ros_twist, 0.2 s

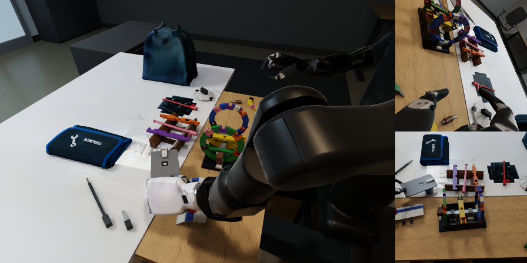R 361 -260 180, 58 67 -45, 71 -16 68, 41, tips 9 87 177, 9 147 190, -6 89 119, -24 94 123, -44 99 121. L 535 271 86, 37 -68 -63, 88 47 0, 29, tips -14 100 176, -12 153 179, 3 103 116, 23 104 115, 41 111 118. Camera 312 608 570, 28 -72 -63, -93 -36 0

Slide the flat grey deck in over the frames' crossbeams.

right_twist: {linear: {x: 0.000, y: 0.000, z: 0.000}, angular: {x: 0.00, y: 0.00, z: 0.00}}
right_gripper: {position: 0.044}
right_thumb: {thumb_x: 0.000, thumb_y: 0.000, thumb_z: 0.000}
right_index: {index_x: 0.000, index_y: 0.000, index_z: 0.000}
right_middle: {middle_x: 0.000, middle_y: 0.000, middle_z: 0.000}
right_ring: {ring_x: 0.000, ring_y: 0.000, ring_z: 0.000}
right_little: {little_x: 0.000, little_y: 0.000, little_z: 0.000}
left_twist: {linear: {x: -0.106, y: -0.015, z: 0.036}, angular: {x: 0.00, y: -0.02, z: -0.39}}
left_gripper: {position: 0.000}
left_thumb: {thumb_x: 0.000, thumb_y: 0.000, thumb_z: 0.000}
left_index: {index_x: 0.000, index_y: 0.000, index_z: 0.000}
left_middle: {middle_x: 0.000, middle_y: 0.000, middle_z: 0.000}
left_ring: {ring_x: 0.000, ring_y: 0.000, ring_z: 0.000}
left_little: {little_x: 0.000, little_y: 0.000, little_z: 0.000}
